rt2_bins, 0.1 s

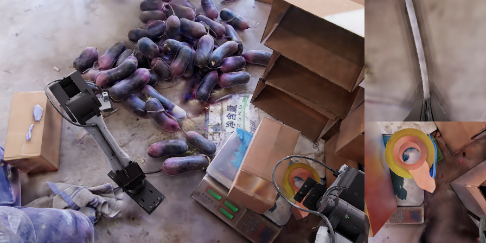R 275 -216 360, 39 3 -92, 8 -100 0, 97. L 106 594 14, 24 -11 -96, -44 -90 -1, 5. Camera -92 -48 1213, 32 28 -91, 66 -75 0

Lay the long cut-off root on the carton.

0 128 128 128 128 128 128 0 127 130 134 130 128 128 255
